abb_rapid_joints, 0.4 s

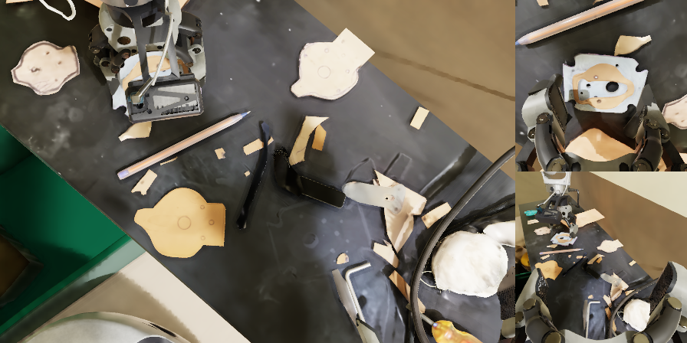R joints -4 -8 -13 -132 -22 -6 -11, 365 -80 205, 50 86 -9, 87 -50 1, 120. L joints -43 -75 89 -91 59 -25 41, 375 263 22, -21 -24 -95, -78 62 1, 80. Camera 255 6 774, 15 14 -98, 67 -75 0
T_ROB_R: MoveAbsJ [-3.9,-8.1,-13.5,-132.4,-22.1,-5.8,-11.2], vmax, fine, tool0;
T_ROB_R: g_MoveTo 120.0;
T_ROB_L: MoveAbsJ [-43.0,-74.9,89.0,-90.6,59.0,-24.9,41.4], vmax, fine, tool0;
T_ROB_L: g_MoveTo 79.9;

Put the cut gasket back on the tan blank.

T_ROB_R: g_MoveTo 120.6;
T_ROB_L: MoveAbsJ [-41.3,-74.8,88.7,-89.8,58.6,-24.4,40.5], vmax, fine, tool0;
T_ROB_L: g_MoveTo 78.7;
